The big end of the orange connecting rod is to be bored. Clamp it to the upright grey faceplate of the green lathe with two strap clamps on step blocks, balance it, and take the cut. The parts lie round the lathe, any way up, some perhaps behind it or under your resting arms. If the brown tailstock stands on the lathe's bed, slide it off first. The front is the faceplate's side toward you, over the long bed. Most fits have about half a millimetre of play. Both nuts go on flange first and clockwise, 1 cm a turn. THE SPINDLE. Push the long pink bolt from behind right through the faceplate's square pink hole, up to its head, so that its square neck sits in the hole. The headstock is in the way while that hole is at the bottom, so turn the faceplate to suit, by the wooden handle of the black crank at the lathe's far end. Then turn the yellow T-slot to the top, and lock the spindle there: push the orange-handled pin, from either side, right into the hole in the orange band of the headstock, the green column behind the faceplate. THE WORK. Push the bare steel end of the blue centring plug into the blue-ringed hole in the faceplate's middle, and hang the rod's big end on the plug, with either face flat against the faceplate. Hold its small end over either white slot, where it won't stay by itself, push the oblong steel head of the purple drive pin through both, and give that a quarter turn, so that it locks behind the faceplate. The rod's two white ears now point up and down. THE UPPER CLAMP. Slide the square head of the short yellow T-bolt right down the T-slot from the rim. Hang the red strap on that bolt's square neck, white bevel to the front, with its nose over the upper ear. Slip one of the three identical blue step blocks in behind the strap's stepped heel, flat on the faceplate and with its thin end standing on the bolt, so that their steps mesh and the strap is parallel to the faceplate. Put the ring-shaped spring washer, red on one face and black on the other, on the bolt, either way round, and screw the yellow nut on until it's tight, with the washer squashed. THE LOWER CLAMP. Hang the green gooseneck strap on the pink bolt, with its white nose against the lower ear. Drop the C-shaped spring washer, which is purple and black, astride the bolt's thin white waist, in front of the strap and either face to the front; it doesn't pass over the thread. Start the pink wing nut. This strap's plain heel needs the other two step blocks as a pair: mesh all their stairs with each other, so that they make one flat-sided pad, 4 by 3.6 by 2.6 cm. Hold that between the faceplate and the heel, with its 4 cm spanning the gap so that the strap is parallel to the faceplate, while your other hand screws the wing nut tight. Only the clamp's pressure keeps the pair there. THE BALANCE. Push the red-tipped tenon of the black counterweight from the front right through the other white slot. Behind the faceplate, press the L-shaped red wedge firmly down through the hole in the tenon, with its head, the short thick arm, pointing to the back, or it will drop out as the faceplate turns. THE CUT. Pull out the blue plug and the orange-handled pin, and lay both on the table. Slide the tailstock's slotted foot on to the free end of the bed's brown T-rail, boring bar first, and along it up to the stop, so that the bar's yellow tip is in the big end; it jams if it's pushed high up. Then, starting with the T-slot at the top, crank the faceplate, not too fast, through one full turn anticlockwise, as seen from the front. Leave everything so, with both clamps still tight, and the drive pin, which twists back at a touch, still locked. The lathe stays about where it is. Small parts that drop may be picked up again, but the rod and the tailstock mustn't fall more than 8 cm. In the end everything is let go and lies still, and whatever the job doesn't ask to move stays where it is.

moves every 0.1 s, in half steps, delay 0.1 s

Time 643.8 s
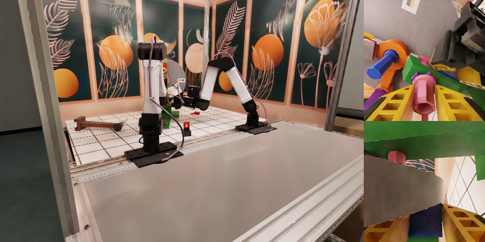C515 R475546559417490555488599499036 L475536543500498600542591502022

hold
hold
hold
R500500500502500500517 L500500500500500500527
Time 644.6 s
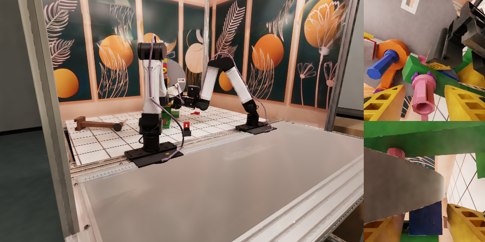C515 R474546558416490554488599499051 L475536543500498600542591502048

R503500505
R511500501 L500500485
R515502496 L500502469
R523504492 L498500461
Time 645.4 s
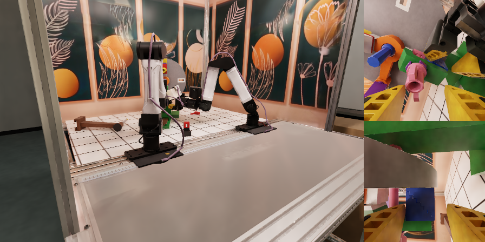C515 R477548555415491552490599499051 L475539537501501600542591499048

R528502495497508497500 L489474472505496495500
R533514483494506485500 L486474470502494491500
R537526474493504473500 L482480470499492488500
R536536464489500457500 L468484463490488478500
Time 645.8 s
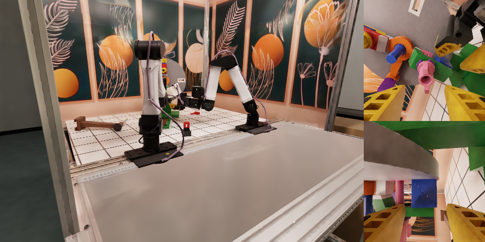C515 R481547551415493551491600499051 L474535533500498600544590502048

R531544461489496447500 L456490456482486470500
R531554459487494439500 L444488450477482460500
R536570456485494432500 L433496449472478454500
R541584450485492425500 L431514448465476451500
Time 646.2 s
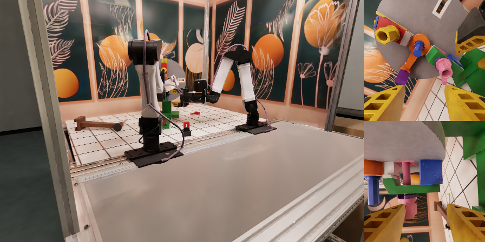C515 R484543543412507546506600497051 L470526526495498600555583505048

R546588447485490423500 L431520448462476448500
R547580442485488425500 L434510443464474447500
R544566439486486429500 L435496438468474446500
R535552458489490447500 L458504455474484461500
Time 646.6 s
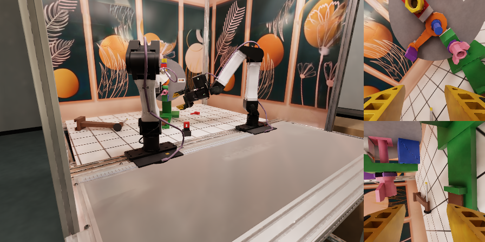C515 R488549534414534539535594494051 L460523517484511598572569504048

R539548457489490449500 L461508452474484461500
R541548452490488447500 L461512446471486460500
R535534458491490455500 L469502450477488467500
R533522450491488457500 L467484442481488466500
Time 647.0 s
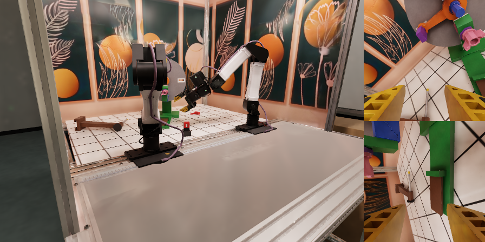C515 R492553525420553529554584496051 L451522510475524594582556508048

R539522449490488453500 L470488438478488462500
R536524456491490457500 L472494445479488466500
R537520449492488454500 L476490438480488464500
R540524446493488450500 L478494431477488460500
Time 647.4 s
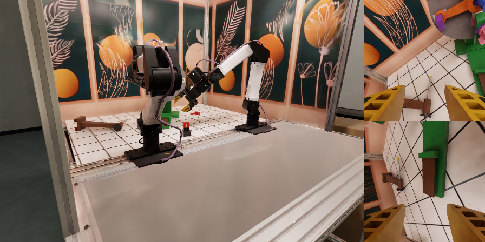C515 R493552517427565520566575499051 L444518502470534589589545513048

R537524458495492456500 L483496440481490466500
R538530453493490450500 L486488436482490463500
R545542449495490439500 L493494432479490458500
R541542460497494447500 L496494443483492465500
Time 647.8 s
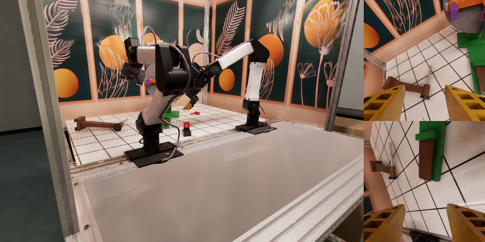C515 R494550508434575512575566504051 L438515493467545583592533519048

R544534456496492445500 L500488444486492462500
R551534456497492439500 L504498441484492454500
R548530446497490431500 L494486429487484448500
R554530443498490428500 L501476430493484448500
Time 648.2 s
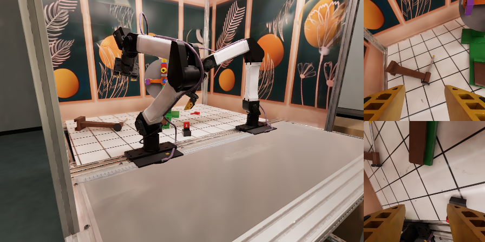C515 R495549498448585504585552509051 L432511483465554576593520530048

R561536466501496438500 L522488455495496458500
R570542474502498435500 L536502478498506469500
R569540478503500437500 L540510496499512480500
R561536478503500439500 L532504498500512485500
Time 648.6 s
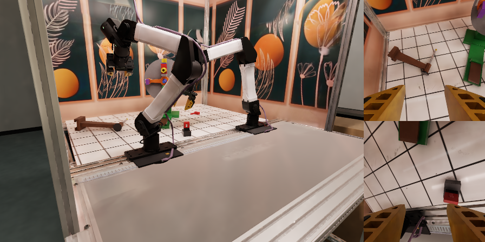C515 R496549489465594498593535515051 L430508476467561572592505538048

R558542483505502447500 L525500500500510492500
R561546495506504451500 L521498501500510494500
R556548502508506457500 L514496498501506496500
R550544504507506461500 L508496500
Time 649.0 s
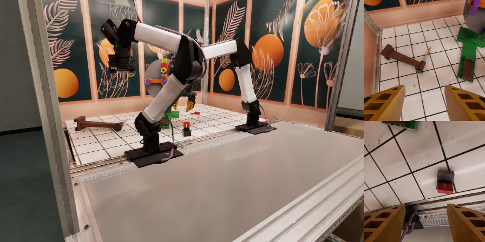C515 R497552484478598496596522518051 L433509476472563573594502535048

R545540505508506465500
R542538504506506467500
R540538502506506467500
R540534504507506469500
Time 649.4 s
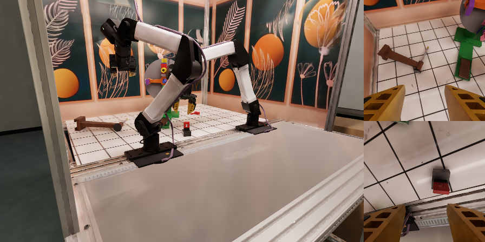C515 R499555483484599496597516518051 L434508476474563573594500533048

R539530509507508471500
R540524510510508473500
R538522513510508473500
R536522513510508475500
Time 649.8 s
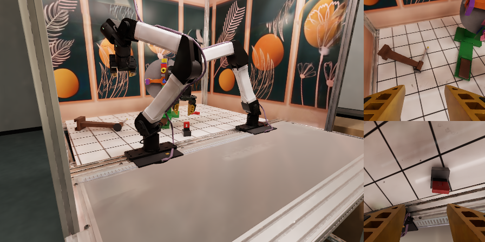C515 R499556482486599495597514519051 L434508476474563573594500533048

R539524515510508475500
R539522515509506477500
R534514512508504482500
R525506510505502486500
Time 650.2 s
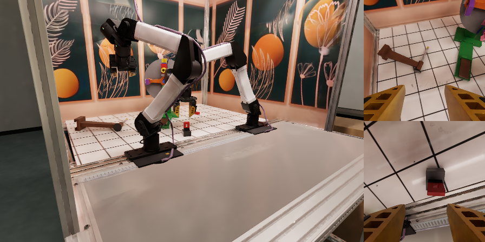C515 R501558482492600497598508516051 L434508476474563573594500533048

R518502508504502491500
R512500505
R505500503
hold
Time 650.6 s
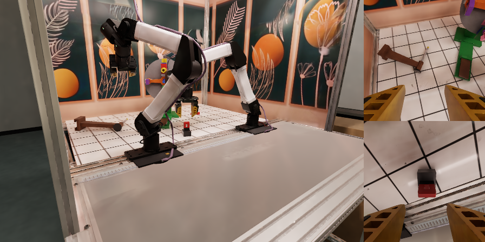C515 R504559483497600499599503515051 L434508476474563573594500533048

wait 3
R498506500
R498512500
R498518500
R499524502
R499530502
R497534503
R494534501
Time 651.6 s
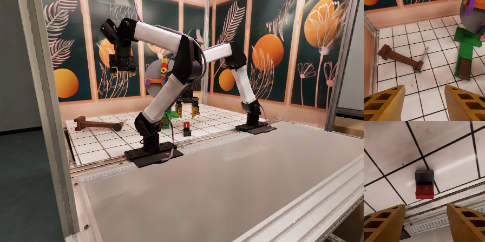C515 R505560484499600499599502515051 L434508476474563573594500533048

R492534500
R494536501
R494536501
R494536501
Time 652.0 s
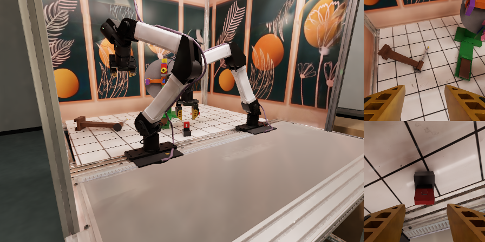C515 R505563484499600499599501515051 L433508476474563573594500533048

R492534502
R492528502
R494528501
R494530501
